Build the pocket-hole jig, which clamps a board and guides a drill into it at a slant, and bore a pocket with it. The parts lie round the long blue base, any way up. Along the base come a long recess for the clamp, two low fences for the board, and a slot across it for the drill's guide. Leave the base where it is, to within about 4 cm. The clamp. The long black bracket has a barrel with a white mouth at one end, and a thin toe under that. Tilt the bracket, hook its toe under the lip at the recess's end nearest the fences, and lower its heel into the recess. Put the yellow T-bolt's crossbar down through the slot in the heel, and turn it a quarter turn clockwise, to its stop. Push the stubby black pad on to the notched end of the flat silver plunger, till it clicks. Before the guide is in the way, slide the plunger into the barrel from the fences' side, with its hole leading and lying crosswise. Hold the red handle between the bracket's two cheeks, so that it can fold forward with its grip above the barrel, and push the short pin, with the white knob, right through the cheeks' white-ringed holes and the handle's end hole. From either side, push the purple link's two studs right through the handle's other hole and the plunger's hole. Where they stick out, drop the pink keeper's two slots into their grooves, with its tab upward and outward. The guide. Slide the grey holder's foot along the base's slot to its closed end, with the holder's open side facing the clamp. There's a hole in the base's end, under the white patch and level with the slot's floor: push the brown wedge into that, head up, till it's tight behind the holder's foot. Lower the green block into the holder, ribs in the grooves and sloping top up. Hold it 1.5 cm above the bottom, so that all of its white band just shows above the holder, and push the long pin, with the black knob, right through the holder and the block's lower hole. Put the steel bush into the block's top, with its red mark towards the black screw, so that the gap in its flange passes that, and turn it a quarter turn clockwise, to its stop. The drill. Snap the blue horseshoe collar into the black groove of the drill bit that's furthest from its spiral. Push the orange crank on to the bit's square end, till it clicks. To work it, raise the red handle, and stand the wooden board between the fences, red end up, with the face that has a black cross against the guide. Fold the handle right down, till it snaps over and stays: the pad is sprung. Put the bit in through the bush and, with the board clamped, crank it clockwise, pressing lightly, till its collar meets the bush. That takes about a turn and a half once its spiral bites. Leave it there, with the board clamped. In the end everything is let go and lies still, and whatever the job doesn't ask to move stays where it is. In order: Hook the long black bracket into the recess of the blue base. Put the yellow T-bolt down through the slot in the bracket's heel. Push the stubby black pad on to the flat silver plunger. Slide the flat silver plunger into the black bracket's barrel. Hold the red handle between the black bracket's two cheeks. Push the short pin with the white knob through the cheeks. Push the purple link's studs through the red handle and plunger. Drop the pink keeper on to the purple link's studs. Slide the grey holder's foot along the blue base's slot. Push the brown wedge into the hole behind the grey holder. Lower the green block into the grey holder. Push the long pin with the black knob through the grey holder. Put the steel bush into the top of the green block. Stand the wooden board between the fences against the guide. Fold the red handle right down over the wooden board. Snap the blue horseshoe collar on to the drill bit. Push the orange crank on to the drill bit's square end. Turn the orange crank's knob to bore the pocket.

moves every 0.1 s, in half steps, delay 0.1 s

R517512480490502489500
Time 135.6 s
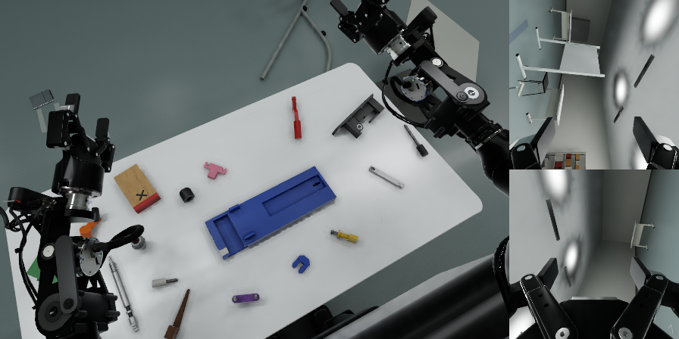C564 R541615418437473572516404477088e619635318 L423624347498486599487402486088e446634223

R533522459482504480500
R537532457479504476500
R529544463479504473500
R524550468477504472500
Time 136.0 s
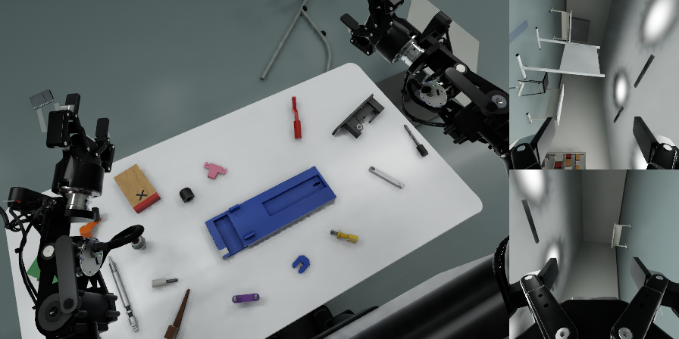C564 R546622410436495577499400493088e628634315 L423624347498486599487402486088e446634223

R523550469476504474500
R522554471476504474500
R521558473477504472500
R520558475479504473500
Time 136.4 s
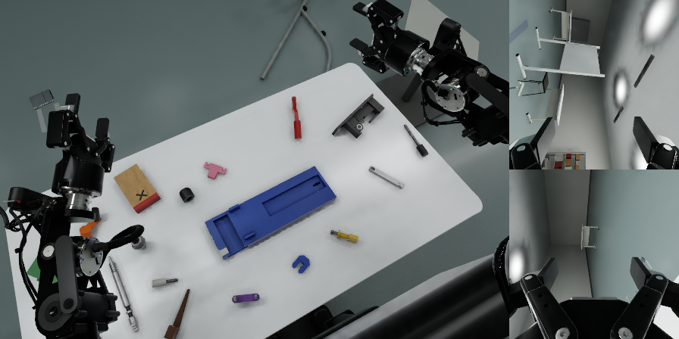C564 R551634404441521578480403511088e635630314 L423624347498486599487402486088e446634223

R518556473479504473500
R517556475476504474500
R516556477476504474500e506456517
R516556477478504475500e502452520
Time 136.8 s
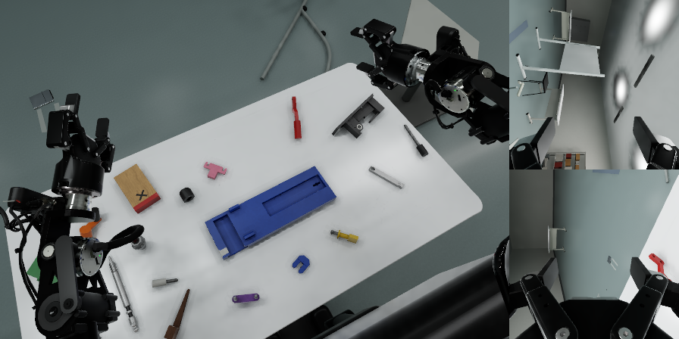C564 R555646399449545573463412529087e636624315 L423624347498486599487402486088e446634223

R519558479480504472500
R518560478477504472500
R517560480476504474500e484420530
R523558485478504471500
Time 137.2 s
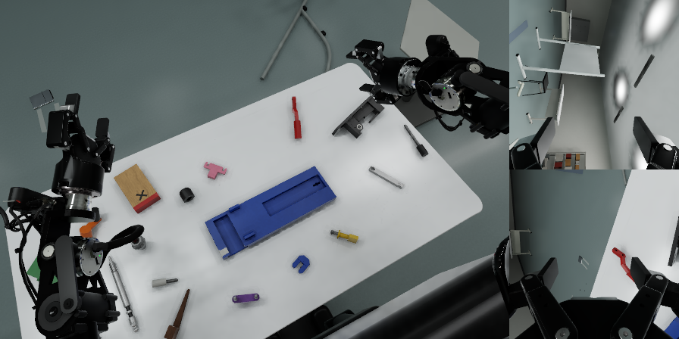C564 R558660393461566564448427545087e634614320 L423624347498486599487402486088e446634223

R523558485480504472500
R521560484480504472500
R519564483477504472500
R518564485479504473500
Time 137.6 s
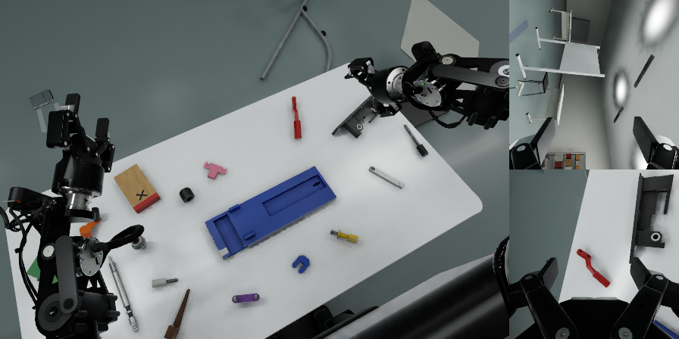C564 R562673389478582552438447558087e626601325 L423624347498486599487402486088e446634223

R517564487480504472500
R508540491488502481500e441470514
R508536495490500482500
R511550493485502482500
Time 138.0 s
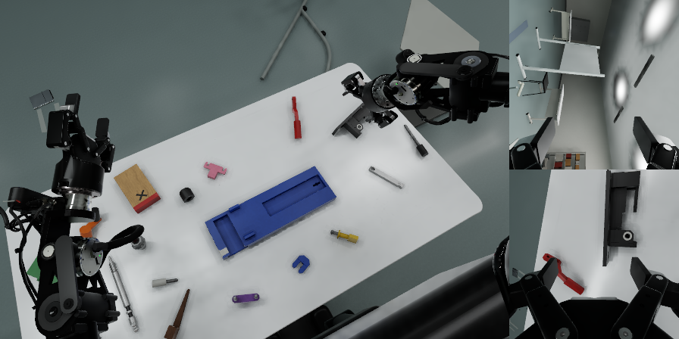C564 R565683387492590542433464564087e614595329 L423624347498486599487402486088e446634223

R510548492487502483500
R508536498491502488500
R505532499492500490500
R506528501493500491500
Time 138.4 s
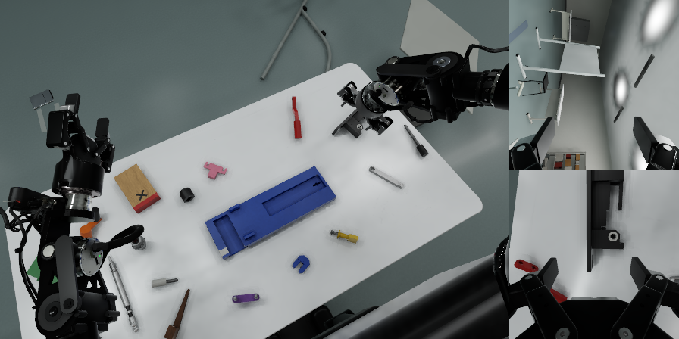C564 R566692385500594534431476568087e604596330 L423624347498486599487402486088e446634223

R504524500497500493500
R503518502499500495500
R504518498496500495500
R504516498
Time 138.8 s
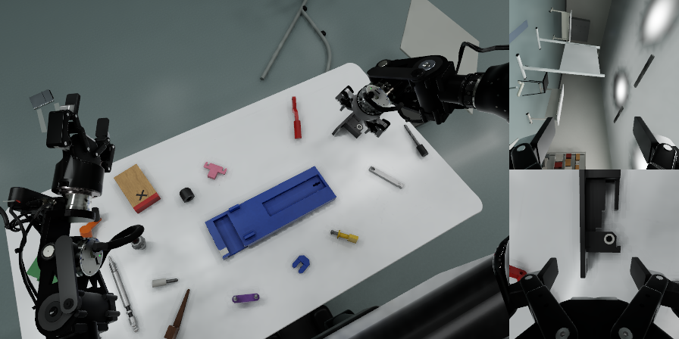C564 R567696385504595531430480569087e598598330 L423624347498486599487402486088e446634223

R503516499498500496500
R503516499496502495500e467504497
R503514499e468500495
R501502505
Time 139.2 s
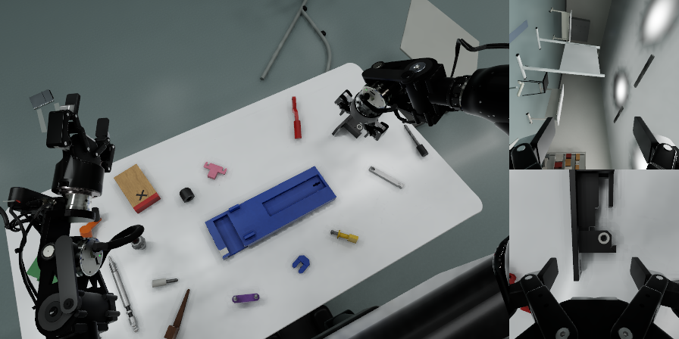C564 R568699385507595529431484570087e594599329 L423624347498486599487402486088e446634223

hold
hold
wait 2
R500518504
R502532508
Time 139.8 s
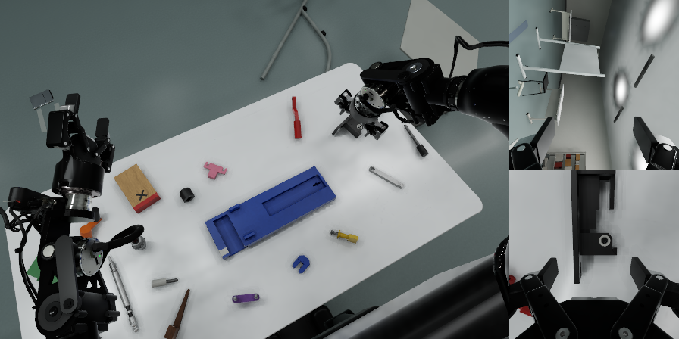C564 R567700386507595530430483570087e592600329 L423624347498486599487402486088e446634223

R507536504
R505524503
R502520504e481516496
R501520505e478516494
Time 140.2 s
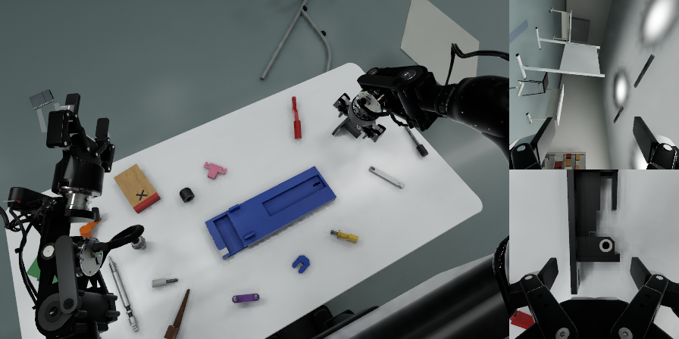C564 R568705387506596529431483570087e590605329 L423624347498486599487402486088e446634223

R506516506
R504516505
R502516504
R503518502
